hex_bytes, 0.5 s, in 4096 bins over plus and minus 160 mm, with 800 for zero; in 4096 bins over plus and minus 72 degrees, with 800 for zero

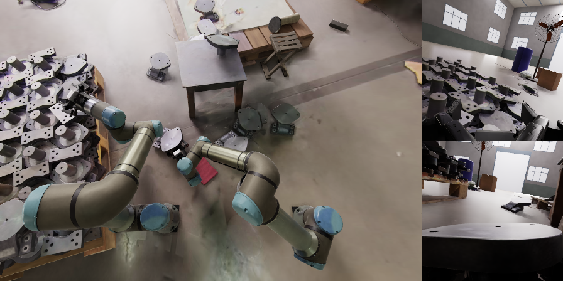R -254 1052 474, -49 16 86, 84 -17 51, 50. L -646 663 526, -86 11 49, 47 -20 86, 88. Camera 1107, -1 91 41, 100 2 0

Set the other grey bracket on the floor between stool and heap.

7E87C2811800800800E12800800800800800800002
